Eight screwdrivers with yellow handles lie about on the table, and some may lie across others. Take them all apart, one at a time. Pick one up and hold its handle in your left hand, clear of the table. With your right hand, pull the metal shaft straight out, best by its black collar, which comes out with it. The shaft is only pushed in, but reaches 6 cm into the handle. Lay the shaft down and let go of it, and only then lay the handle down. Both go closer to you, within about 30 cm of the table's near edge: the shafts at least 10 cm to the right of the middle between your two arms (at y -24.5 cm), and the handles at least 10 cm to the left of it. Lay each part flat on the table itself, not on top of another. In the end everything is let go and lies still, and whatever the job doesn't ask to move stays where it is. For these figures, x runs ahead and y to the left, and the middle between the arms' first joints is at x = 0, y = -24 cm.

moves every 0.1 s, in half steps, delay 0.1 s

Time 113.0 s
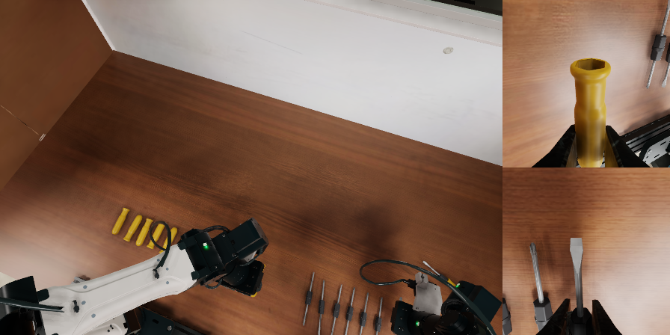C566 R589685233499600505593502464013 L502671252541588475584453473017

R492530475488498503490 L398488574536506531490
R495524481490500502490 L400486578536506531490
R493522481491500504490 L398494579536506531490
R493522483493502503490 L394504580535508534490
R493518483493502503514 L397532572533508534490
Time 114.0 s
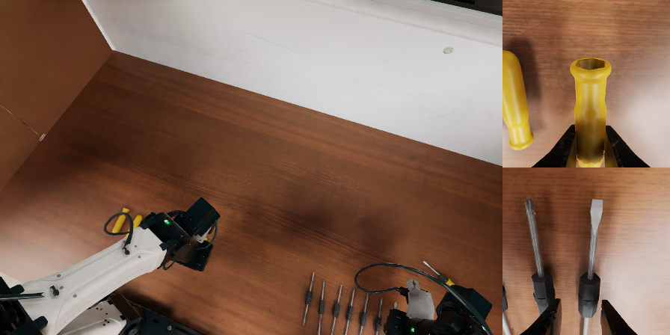C566 R585684228495600496594504466025 L466684269505600497593495465017

R583436558509450490500 L484522513506502509490
R600466568506426493500 L485512512505500507490
R613492574501404497500 L487508511505500507490
R615502573498390501500 L488506513505500507490
R621500577499384498521 L490506513505500507490
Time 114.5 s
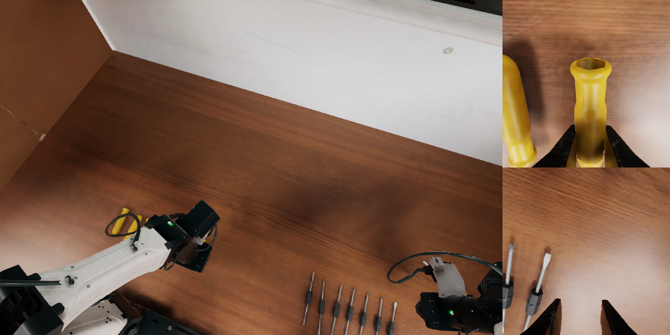C566 R603674241499600500600501502025 L464687269502600498593497464017

R621498579501382497521 L490506513505500507490
R601500566499396498509 L491504510504500505490
R584504555499410498500 L494502507
R553504531499438498500 L497500503
R533506517499462498500
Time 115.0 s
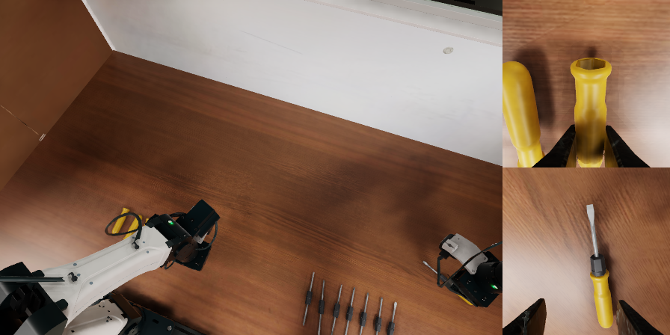C566 R623674255499600500579500561046 L463688270500600499593500464017

R514506503498480501500
R510508503498490501500
R506510500
R508510499
R508510499
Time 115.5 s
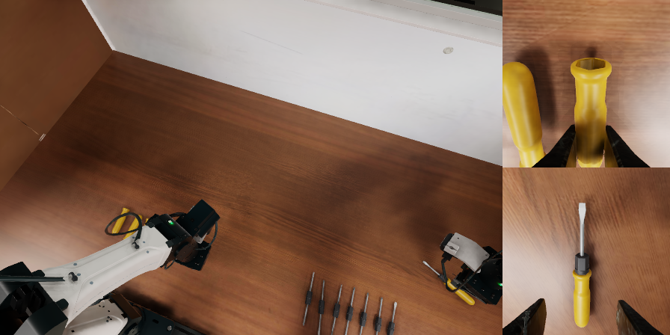C566 R625673256500600501571500571046 L463688271499600500593501464017

R508510499
R504508500
R503502501
hold
hold
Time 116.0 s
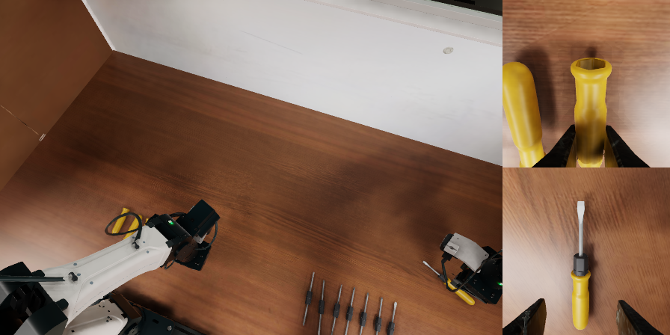C566 R626675256499600500571501571046 L463688271499600500593501464017

hold
hold
R498506501 L500496500500500500514
R494512502 L500492500500500500513
R491534504 L501452502500500500511
R484558502498502501500 L503414503
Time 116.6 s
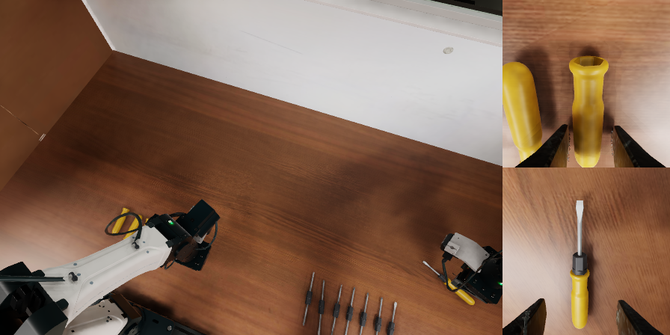C566 R627675257500600501571500571046 L462687270498600498593501463029

R476578494495504504500 L515392518508500493500
R472588489492504507500 L524394527513498489500
R474568493492502507500 L518430519509498490500
R476548494494502507500 L515462516508498493500
R480526497 L511478511504498494500
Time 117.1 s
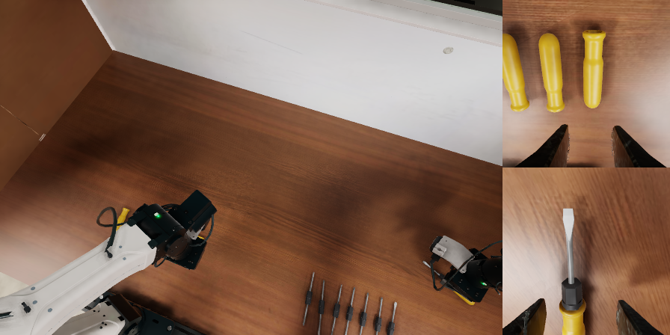C566 R627686256500600500572500570046 L462672270498600498593502463029

R480518497 L509482507504498494500
R477516496 L510482509504498494500
R477518496 L510482509504500494500
R479516495 L510482509504500494500
R480514497 L509484507505500496500
